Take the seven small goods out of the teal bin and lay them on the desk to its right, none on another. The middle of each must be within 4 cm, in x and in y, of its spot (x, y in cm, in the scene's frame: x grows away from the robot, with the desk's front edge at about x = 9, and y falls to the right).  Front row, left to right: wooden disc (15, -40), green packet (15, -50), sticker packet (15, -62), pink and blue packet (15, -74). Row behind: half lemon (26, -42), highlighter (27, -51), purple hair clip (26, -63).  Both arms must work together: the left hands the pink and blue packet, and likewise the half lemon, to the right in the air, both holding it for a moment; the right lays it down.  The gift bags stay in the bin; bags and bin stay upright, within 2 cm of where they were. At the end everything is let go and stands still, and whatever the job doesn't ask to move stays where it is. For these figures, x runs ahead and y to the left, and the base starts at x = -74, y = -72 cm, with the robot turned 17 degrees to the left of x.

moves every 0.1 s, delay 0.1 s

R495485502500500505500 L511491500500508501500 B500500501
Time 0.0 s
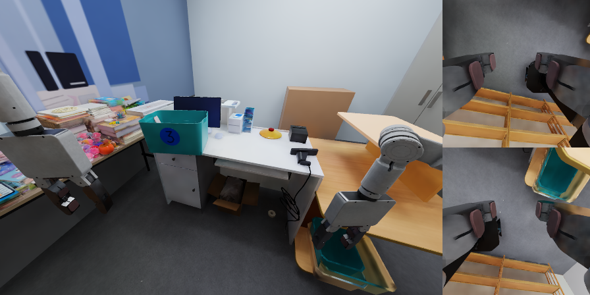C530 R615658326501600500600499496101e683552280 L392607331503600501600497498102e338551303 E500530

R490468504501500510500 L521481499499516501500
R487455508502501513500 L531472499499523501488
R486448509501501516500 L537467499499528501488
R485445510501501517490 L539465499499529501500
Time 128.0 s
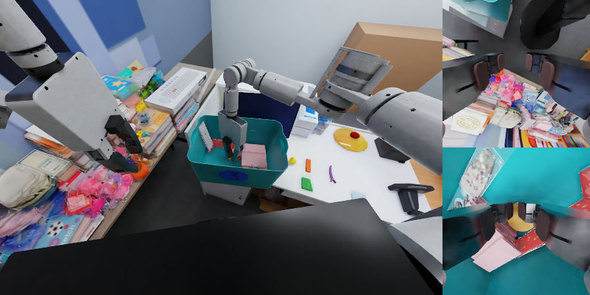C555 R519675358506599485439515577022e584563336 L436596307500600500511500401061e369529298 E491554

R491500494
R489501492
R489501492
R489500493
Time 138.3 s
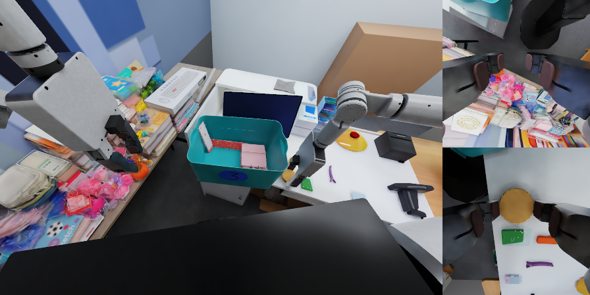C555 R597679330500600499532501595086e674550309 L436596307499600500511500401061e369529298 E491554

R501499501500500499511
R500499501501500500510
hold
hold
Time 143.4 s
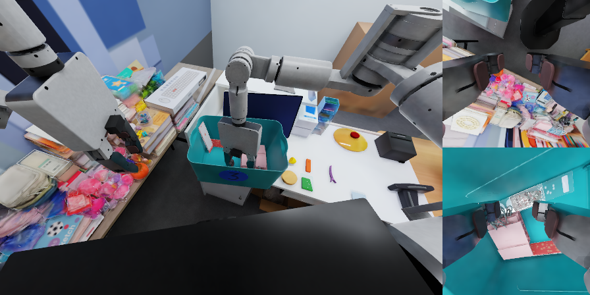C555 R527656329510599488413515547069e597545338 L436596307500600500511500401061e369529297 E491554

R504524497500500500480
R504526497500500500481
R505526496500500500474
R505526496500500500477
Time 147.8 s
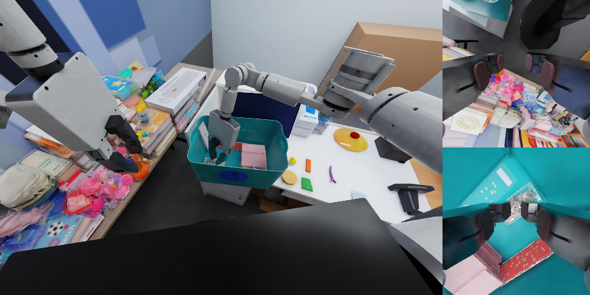C555 R497671352480596482438502578038e592564337 L436596307500600500511500401061e369529297 E491554

R498499501495522517508
R499499501495521517510
R499500501495521517509
R498501500494521517509
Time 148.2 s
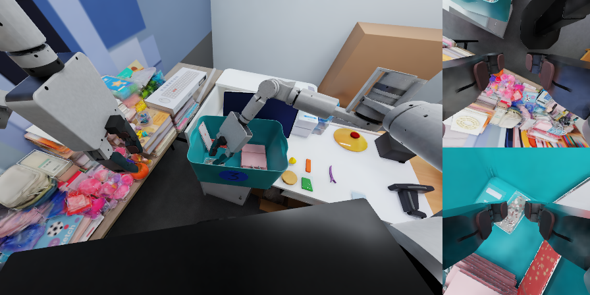C555 R494670352449585486467496594053e623576334 L436596307500600500511500401061e369529297 E491554

R499501498494521517513
R499501498495521517514
R500503497495519515500
R501505497495516512500
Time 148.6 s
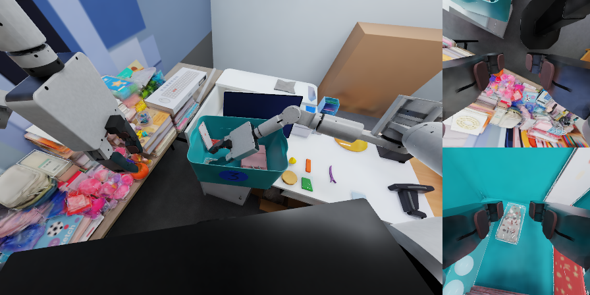C555 R491669353426568501500499600069e647588322 L436596307500600500511500401061e369529298 E491554

R501510498497508506500
R501515498
R500509499
R500503499
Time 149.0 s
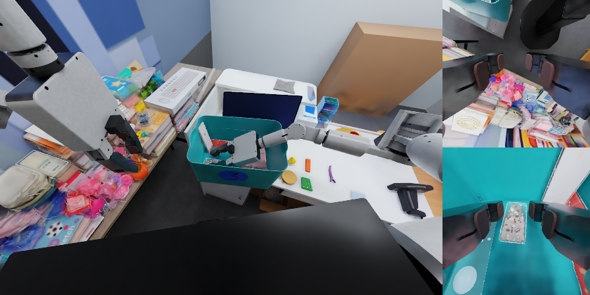C555 R491673352422562506510503599068e653594315 L436596307500600500511500401061e369529297 E491554

hold
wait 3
R500501500500502500500
R501502500
R501502498500502500500
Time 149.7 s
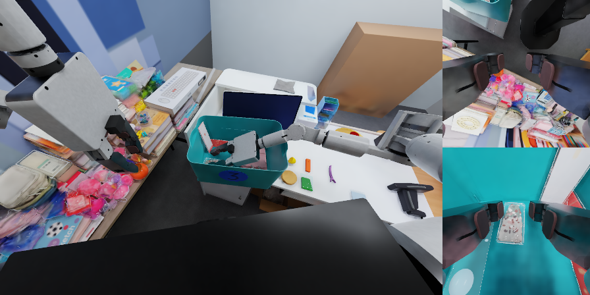C555 R491673353422562508512503599068e653594315 L436596307500600500511500401061e369529298 E491554

R501502499500504500500
R501502499501504500500
R501502500500503501500
R501502500500502501500
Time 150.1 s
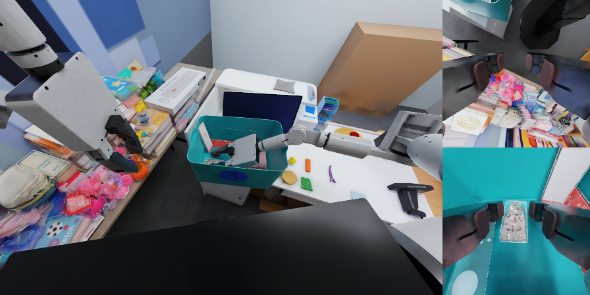C555 R491674352422561511516503599068e655594315 L436596307500600500511500401061e369529298 E491554

R501503500500503500500
R501502500
R500501500500502500500
R500502500500503500500
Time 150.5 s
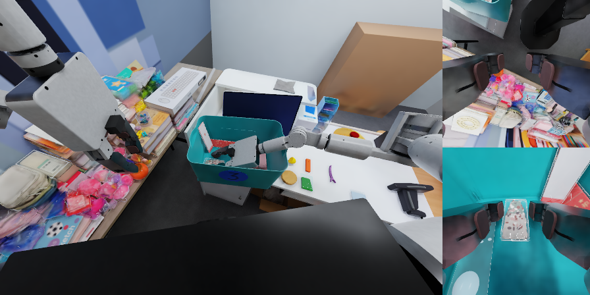C555 R492676352422561513519504598068e655594314 L436596307500600500511500401061e369529298 E491554

hold
R500501500
R500501500
R500502500
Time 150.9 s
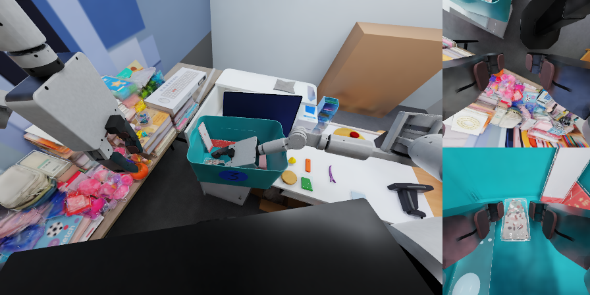C555 R492676352422562514521503598068e655594314 L436596307500600500511500401061e369529298 E491554

Re500495503
R500501500e500494503
R500501500
R500501500
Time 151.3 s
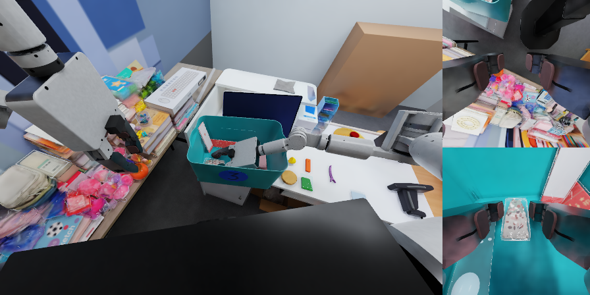C555 R492676351422561515521503598068e655592315 L436596307500600500511500401061e369529298 E491554

hold
hold
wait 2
R500500500500500500493
R500501501500500500493
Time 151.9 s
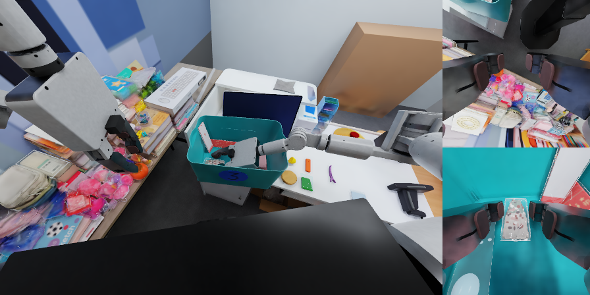C555 R492677351422561515521503598060e655592315 L436596307500600500511500401061e369529298 E491554

R499501501500500500493
R499501500500500500494
R499501500500500500505
hold
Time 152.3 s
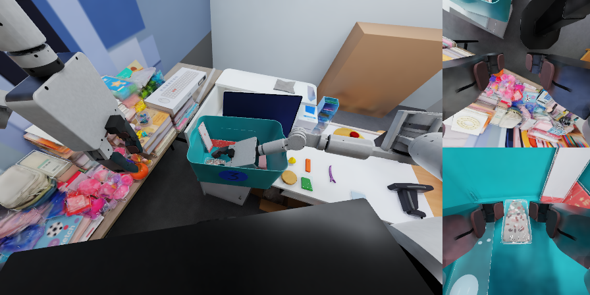C555 R491677352422561515521503598052e655593315 L436596307500600500511500401061e369529298 E491554

R500498500
R500496501
R501491501
R503488500
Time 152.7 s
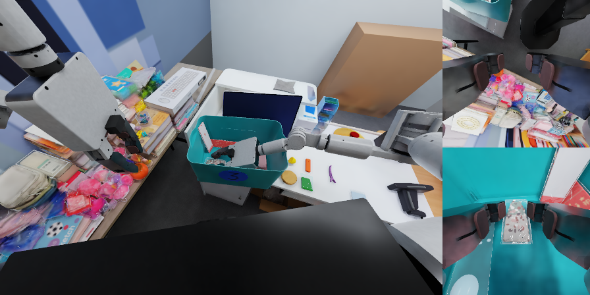C555 R492676352422561515521503598053e655592315 L436596307500600500511500401061e369529297 E491554

R505481500
R506475500
R506477500
R505481501e507482503
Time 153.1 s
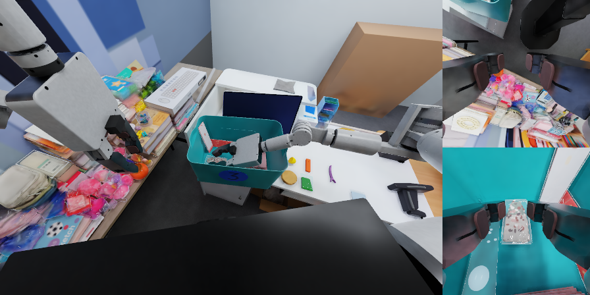C555 R494668351423562514521504598053e658587316 L436596307500600500511500401061e369529298 E491554

R502490501e503487503
R501497501
hold
hold
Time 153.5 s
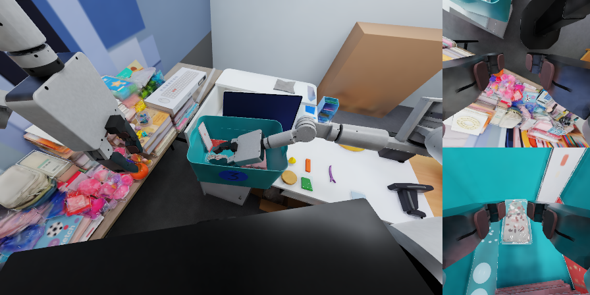C555 R494663352422561515521503598053e660582316 L436596307500600500511500401061e369529297 E491554

hold
R510490499
R520480497
R531470496500499500500
R537463496500498500500
R541461497
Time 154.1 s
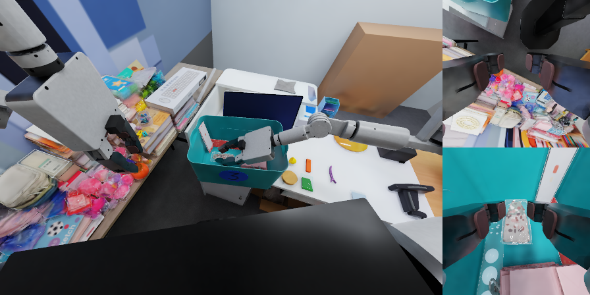C555 R504654349422562513519504598053e668576311 L436596307499600500511500401061e369529298 E491554

R543460496500499500500
R543460496501498500500
R543460497e528467466
R542459496500499500500e524468465
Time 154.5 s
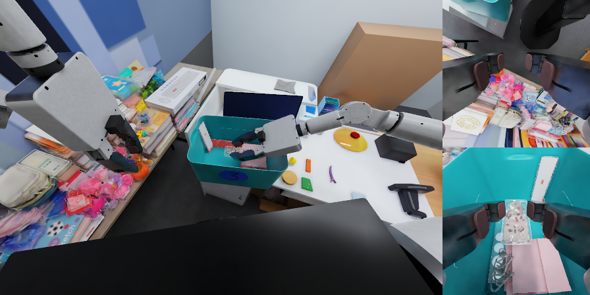C555 R522637346422561511517504599053e681565298 L436596307499600500511500401061e369529298 E491554

R543459497
R543459497500499500500
R544460497
R546463496501499500500
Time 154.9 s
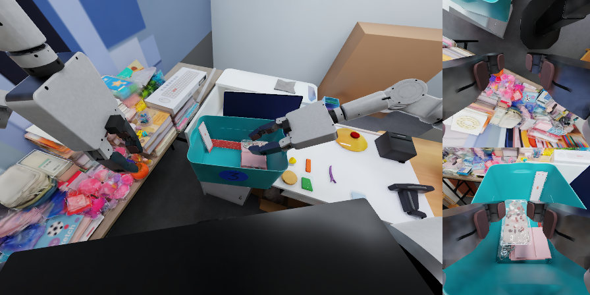C555 R542617342421561507513504599053e691553281 L436596307499600500511500401061e369529298 E491554

R548466496501498500500
R551471494
R552474493
R554481491
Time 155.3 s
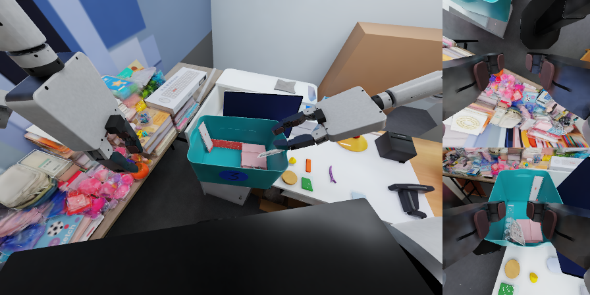C555 R561605338421562506510504599053e695548268 L436596307499600500511500401061e369529298 E491554

R556486490
R557493490
R557498489
R557505488
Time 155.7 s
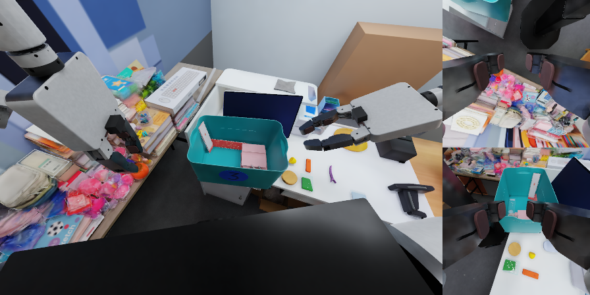C555 R585600334421561506510503599053e696545251 L436596307499600500511500401061e369529298 E491554

R555512488e499502475
R552521487499506500500e497502465
R548526489500510499500
R543535488499513498500
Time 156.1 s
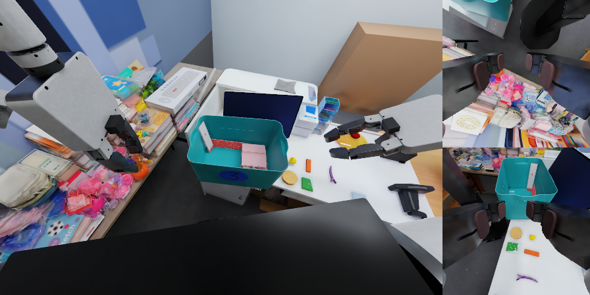C555 R608607328422562511516503599053e695544237 L436596307499600500511500401061e369529298 E492554

R539541487499515498500
R535545486499514498500
R532547488498514498500
R531547488498514498500
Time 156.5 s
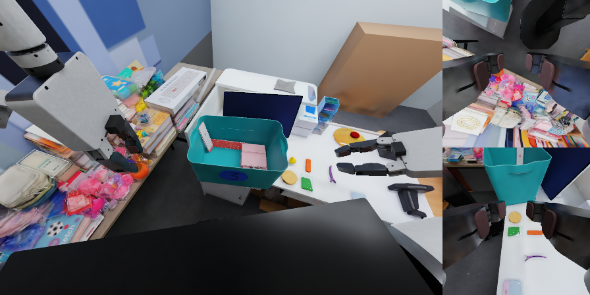C555 R625625324428565526536503593053e690542218 L436596307499600500511500401061e369529298 E492554

R531547487499514498500
R529549488499515498500
R527549489499515498500
R521548491499510499500
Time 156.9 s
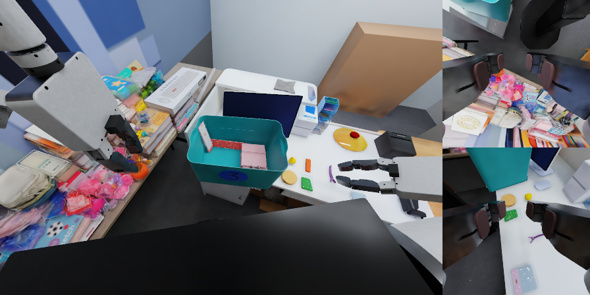C555 R638646319437567539556503583053e685544205 L436596307499600500511500401061e369529298 E492554

R514547493500504500500
R506543497
R501538500
R499529500
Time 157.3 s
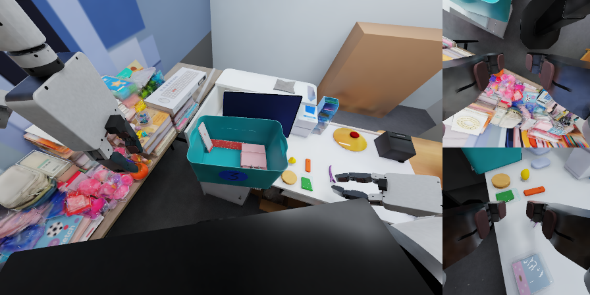C555 R644666316441568543561503579053e684551203 L436596307499600500511500401061e369529298 E492554

R499520500
R500516500
R499515500
R499508501500500500510
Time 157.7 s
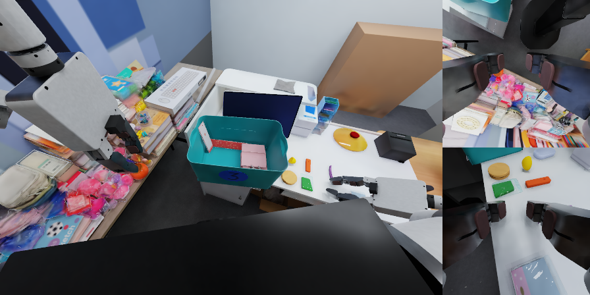C555 R643675316441568543561503579053e686557205 L436596307499600500511500401061e369529298 E492554

R500501501500500500510
R500499501500500500511
R500499501500500500511
hold
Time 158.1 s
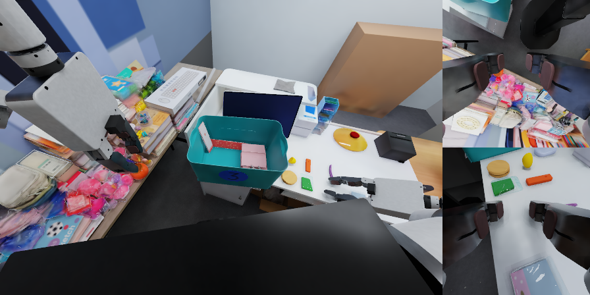C555 R643677316441568543561503579071e686558205 L436596307499600500511500401061e369529298 E492554

hold
hold
hold
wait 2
R502489499
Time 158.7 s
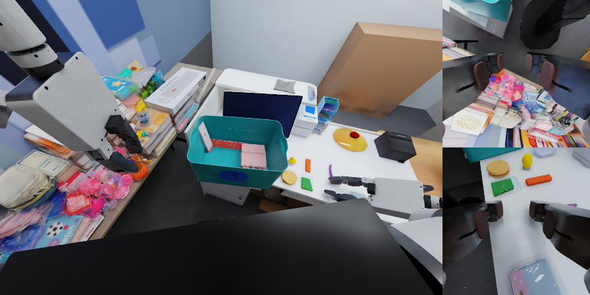C555 R643676317441568543561503579071e686557205 L436596307499600500511500401061e369529298 E492554

R503479497
R503467497
R502457498
R493452503496503495500
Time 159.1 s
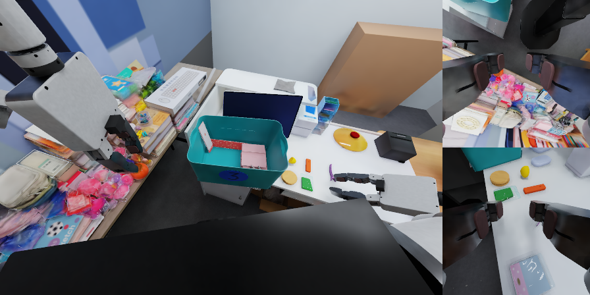C555 R645665317441568543561503579071e684550203 L436596307499600500511500401061e369529298 E491554

R484449509491506490500
R478447510490505489500
R476449510491504489500
R477450513490502491500
